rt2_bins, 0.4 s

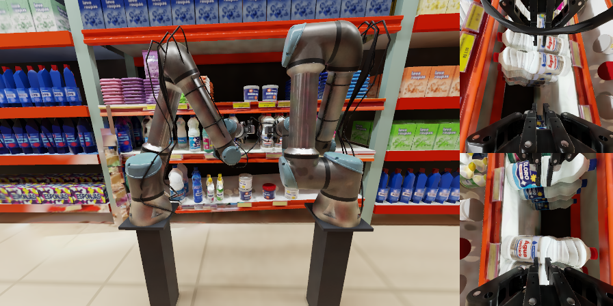R 475 -211 133, 96 8 -27, 27 1 96, 16. L 473 -47 134, 91 -34 -25, -26 -1 -96, 15. Camera -559 14 277, 97 4 -25, 4 -100 -2

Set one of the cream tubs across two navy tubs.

0 127 133 110 129 128 128 211 128 132 110 130 128 130 210
